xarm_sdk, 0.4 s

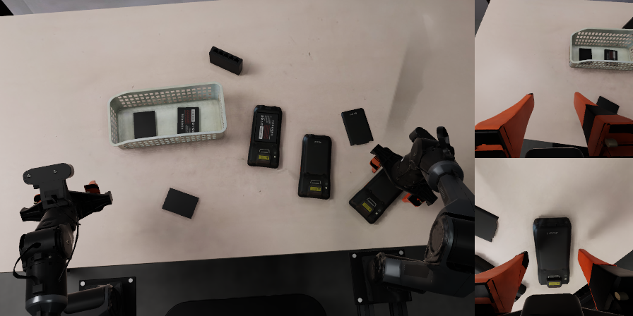R 199 -355 45, -2 1 -100, -79 -62 0, 85. L 222 319 167, 57 6 -82, 9 -100 -1, 67. Camera 2 17 1105, 26 -3 -96, -10 -99 0
right.set_servo_cartesian([198.5, -355.3, 45.4, 179.8, 1.1, -51.8])
right.set_gripper_position(720)
left.set_servo_cartesian([222.0, 318.8, 167.1, -179.6, -35.0, 5.1])
left.set_gripper_position(575)

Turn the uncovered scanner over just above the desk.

right.set_servo_cartesian([200.4, -355.9, 56.5, 180.0, 0.8, -51.7])
right.set_gripper_position(722)
left.set_servo_cartesian([222.1, 318.8, 167.2, -179.6, -35.0, 5.1])
left.set_gripper_position(582)
